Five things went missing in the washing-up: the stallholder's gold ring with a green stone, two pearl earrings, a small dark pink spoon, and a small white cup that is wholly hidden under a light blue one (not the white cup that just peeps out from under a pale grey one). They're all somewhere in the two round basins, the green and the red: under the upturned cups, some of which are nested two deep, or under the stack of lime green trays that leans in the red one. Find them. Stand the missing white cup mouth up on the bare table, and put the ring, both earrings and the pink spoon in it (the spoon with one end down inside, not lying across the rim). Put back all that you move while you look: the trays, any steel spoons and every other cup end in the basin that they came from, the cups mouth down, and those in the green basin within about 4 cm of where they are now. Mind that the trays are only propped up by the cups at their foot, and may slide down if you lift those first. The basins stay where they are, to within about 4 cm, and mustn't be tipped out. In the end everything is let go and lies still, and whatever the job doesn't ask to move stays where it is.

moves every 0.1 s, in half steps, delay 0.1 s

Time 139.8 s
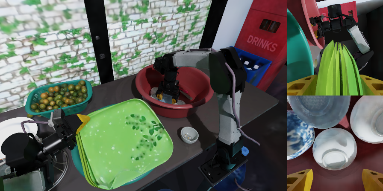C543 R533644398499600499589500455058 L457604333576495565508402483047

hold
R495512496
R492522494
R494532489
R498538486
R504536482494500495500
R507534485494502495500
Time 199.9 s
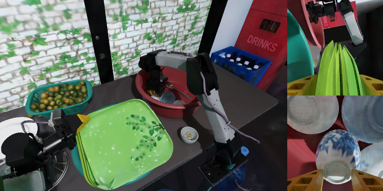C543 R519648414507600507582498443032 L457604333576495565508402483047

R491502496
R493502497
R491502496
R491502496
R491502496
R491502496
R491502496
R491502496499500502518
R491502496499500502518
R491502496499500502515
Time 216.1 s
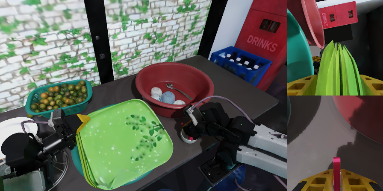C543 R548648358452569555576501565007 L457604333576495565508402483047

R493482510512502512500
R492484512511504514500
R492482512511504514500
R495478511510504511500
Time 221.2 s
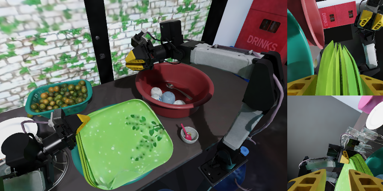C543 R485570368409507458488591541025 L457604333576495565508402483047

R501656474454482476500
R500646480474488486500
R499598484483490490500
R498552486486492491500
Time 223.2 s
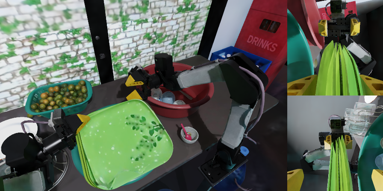C543 R484598364415504448495599516081 L457604333576495565508402483047

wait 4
R504506473501494498500
R507512452501490498500
R509512438504488500500
R509498456507492503500
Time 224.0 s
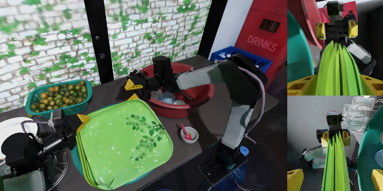C543 R484602360417505445498599513081 L457604333576495565508402483047

R511486461510494507500
R512484466510494507500
R512488464506494505500
R510488469506494505500
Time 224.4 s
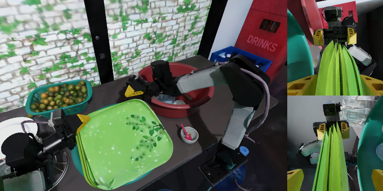C543 R485603354419506442498599513081 L457604333576495565508402483047

R510486474506496505500
R509484476507496508500
R512484475506496507500
R511486476506496505500
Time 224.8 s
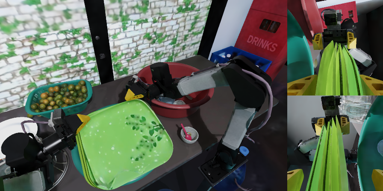C543 R485604350421506439497599514081 L457604333576495565508402483047

R510484478505496504500
R509480485506498505500
R508480488506498507500
R509482491506500507500
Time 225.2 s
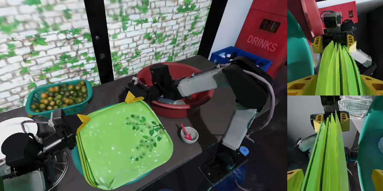C543 R485605348422507438498599513081 L457604333576495565508402483047

R508482493506500507500
R508482493
R507480494505500504500
R506484496
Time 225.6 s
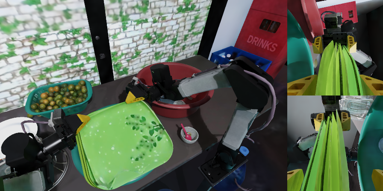C543 R486604348422506438496599515081 L457604333576495565508402483047

R504492497
hold
hold
hold
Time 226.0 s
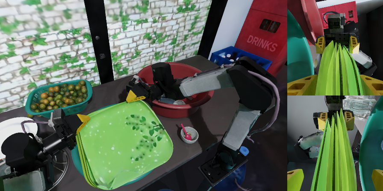C543 R486603347422506438495599516081 L457604333576495565508402483047

R500500500500500500460
R500500500500500500460
R500498500500500500460
R499500502500500500460
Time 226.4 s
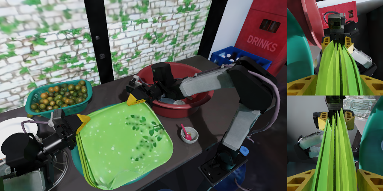C543 R486603347422506438495599516045 L457604333576495565508402483047

R500500500500500500460
R500500500500500500460
hold
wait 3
L500500500500500500529
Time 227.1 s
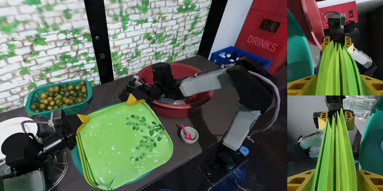C543 R486603347422506438495599516045 L457604333576495565508402483047

L500500500500500500529
L500500500500500500524
R500492500 L501500498505502504500
R501492498 L502500496506502507500
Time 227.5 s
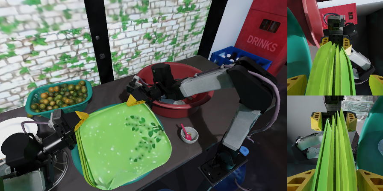C543 R486604348421507440495598518044 L456604333575494566505401486074

R501490498 L502500496504502506500
R501492498 L502500496505502504500
R501492498 L476496513505498504500
R501492498 L451494530502494501500
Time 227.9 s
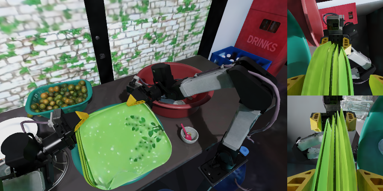C543 R486604348421507439496598517044 L456604333575495566507401484074

R501492498 L447498533498492499500
R500492500 L440504534495492496500
R497494501 L436500538494490493500
R496494503 L442504535493492492500
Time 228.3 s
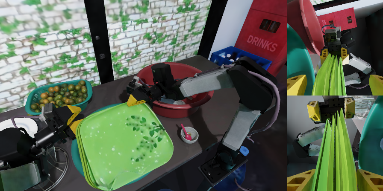C543 R487603347422506438496599515044 L448601338572493569510403479074

R496494503 L439504536491492491500
R496496503 L433502539493490492500
R496496503 L440504534493492492500
R514494526502510501490 L465508519492496494500
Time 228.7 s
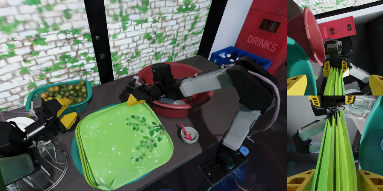C543 R486603347422506438495599516044 L438599345567492574510403480074

R531492552500518500490 L483512508492498494500
R543488569500524500490 L491514505492500494500
R552484577502528501490 L492514503494500495500
R555480572504528502490 L492514503494500495500
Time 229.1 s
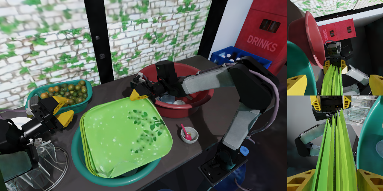C543 R490602355417506445497599515044 L436598346566492574510402480074

R556482566504526502490 L492514503494500495500
R556482566504526502490 L492512503494500495500
R556480566504524502490 L496506503
R554478565505524503490
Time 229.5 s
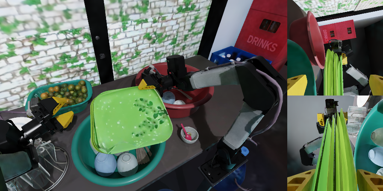C543 R497600368409506458500599515044 L435600346566492575508402483074

R550468567509522504490
R549460569514522504490
R548458568514522504490
R548460568515522505490
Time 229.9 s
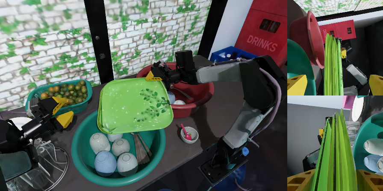C543 R505598380405507471503599514044 L434600346566492575507402484074

R548462568514524504490
R548466568510524502490
R549472571508524502490
R550476576507526499490
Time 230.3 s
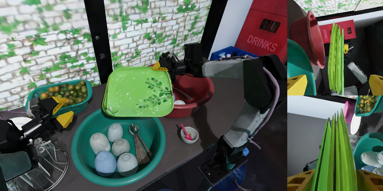C543 R512592392402506483503598521044 L434600346566492575507402484074

R550482578504526497490
R554490578505526498490
R559494578508528497490
R561496577508528497490
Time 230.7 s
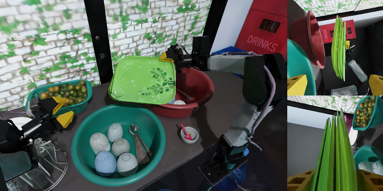C543 R520587403400506495505597523044 L434600346566492575507402484074

R565496574509528495490
R567496573509528495490
R569496570511526494490
R569498570511526494490
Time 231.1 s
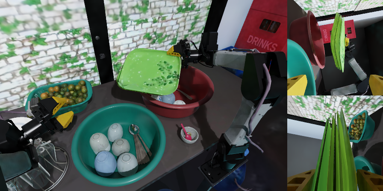C543 R529585412400507506508597524044 L434600346566492575507402484075

R572498569513526495490
R570498568511526494490
R573498565512526492490
R579498563513526491490
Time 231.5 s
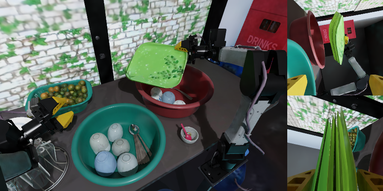C543 R540584424402508520514595528044 L434600346566492575507402484075

R579500559515526492490
R583502554518526489490
R588504548519524487490
R588502543522522486490
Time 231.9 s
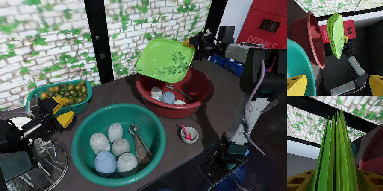C543 R552583432406510532521593531044 L434600346566492575507402484075

R592502540525522485490
R591504536525522485490
R585504531523520484490
R562504522518514486490
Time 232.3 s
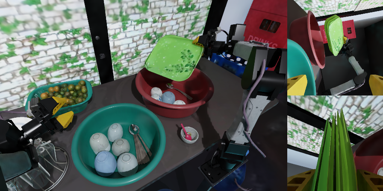C543 R566583438411512544530588537044 L434600346566492575507402484075

R553504518515512487490
R548504516514510489490
R548502516513510491490
R546504515511510492490
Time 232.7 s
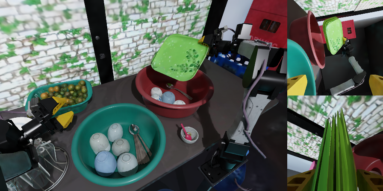C543 R574583441414513550536584540044 L434600346566492575507402484075

R539504511511510492490
R533502509508508493490
R532502508507506494490
R532502508507506494490
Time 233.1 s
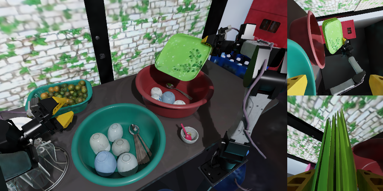C543 R578583442416514553540582541044 L434600346566492575507402484075

R532502508507506494490
R530502507507506494490
R523500506507506494490
R518502504504504495490
